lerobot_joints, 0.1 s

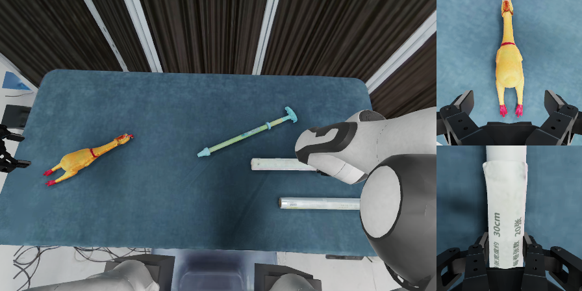R joints 3 18 -14 -146 14 163 17, 433 -358 28, 0 0 -100, -100 -6 0, 36. L joints 13 0 38 -134 -24 125 78, 348 577 202, 19 -29 -94, -83 -55 0, 85. Camera 144 -19 844, 38 4 -92, 8 -100 -1
{"right_j1.pos": 2.8, "right_j2.pos": 17.5, "right_j3.pos": -14.2, "right_j4.pos": -146.4, "right_j5.pos": 14.4, "right_j6.pos": 163.0, "right_j7.pos": 17.0, "right_grip.pos": 43, "left_j1.pos": 12.6, "left_j2.pos": 0.1, "left_j3.pos": 38.2, "left_j4.pos": -134.1, "left_j5.pos": -23.6, "left_j6.pos": 125.4, "left_j7.pos": 77.5, "left_grip.pos": 100}

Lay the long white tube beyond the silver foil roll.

{"right_j1.pos": 2.8, "right_j2.pos": 17.9, "right_j3.pos": -14.1, "right_j4.pos": -146.1, "right_j5.pos": 14.4, "right_j6.pos": 163.2, "right_j7.pos": 17.0, "right_grip.pos": 0, "left_j1.pos": 12.6, "left_j2.pos": 0.1, "left_j3.pos": 38.2, "left_j4.pos": -134.1, "left_j5.pos": -23.6, "left_j6.pos": 125.4, "left_j7.pos": 77.5, "left_grip.pos": 100}
